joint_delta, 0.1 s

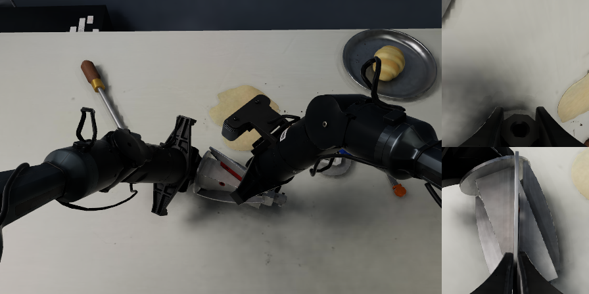R joints 41 108 -70 26 43 -30, 321 -30 90, 12 37 -92, 71 -68 -19, 3. L joints -17 112 -58 -59 17 -37, 368 66 33, 35 -42 -84, 81 -31 50, 26. Camera 66 22 640, 49 -1 -87, -1 -100 0

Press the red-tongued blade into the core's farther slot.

R500499500499500501497 L500500500500500500474
